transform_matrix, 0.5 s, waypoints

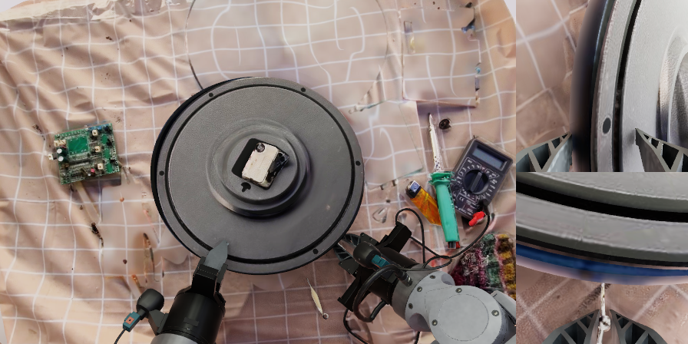R 285 -120 13, 41 50 -76, 77 -63 0, 6. L 265 50 75, 68 -25 -69, 66 -21 72, 38. Camera 302 -5 741, 13 1 -99, 0 -100 -1
right matrix: 0.479 0.775 0.413 0.285 0.591 -0.632 0.501 -0.120 0.649 0.004 -0.761 0.013; gripper: 0.006
left matrix: 0.325 0.657 0.680 0.265 0.946 -0.207 -0.251 0.050 -0.024 0.724 -0.689 0.075; gripper: 0.038

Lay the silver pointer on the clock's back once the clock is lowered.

right matrix: 0.484 0.774 0.407 0.209 0.594 -0.633 0.497 -0.212 0.643 0.001 -0.766 0.050; gripper: 0.001
left matrix: 0.325 0.658 0.680 0.265 0.946 -0.208 -0.251 0.050 -0.024 0.724 -0.689 0.075; gripper: 0.010
